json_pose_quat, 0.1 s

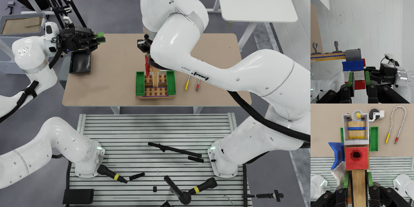R 297 1 452, 24 3 -97, 5 -100 -2, 32. L 382 231 453, 19 -98 2, -1 1 100, 20. Camera -192 -1 1043, 41 1 -91, 0 -100 -1
{"right": {"position": [0.297, 0.001, 0.452], "rotation": [0.013, -0.992, -0.021, -0.123], "gripper": 0.032}, "left": {"position": [0.382, 0.231, 0.453], "rotation": [0.709, 0.699, 0.066, 0.072], "gripper": 0.020}}

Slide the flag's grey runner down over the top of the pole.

{"right": {"position": [0.296, 0.001, 0.446], "rotation": [0.016, -0.992, -0.019, -0.122], "gripper": 0.001}}
